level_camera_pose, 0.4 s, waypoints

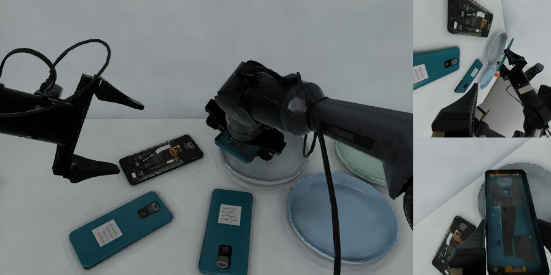R 69 441 464, 9 85 51, 83 23 -52, 76. L -127 355 377, 79 55 28, 38 -79 47, 99. Camera 524, 0 69 72, 100 0 0
R517610366509585551583523448076 L468589344579555528538421547099

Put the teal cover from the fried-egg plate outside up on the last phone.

R500595361464583542556556439066 L464586355587536534506425566100
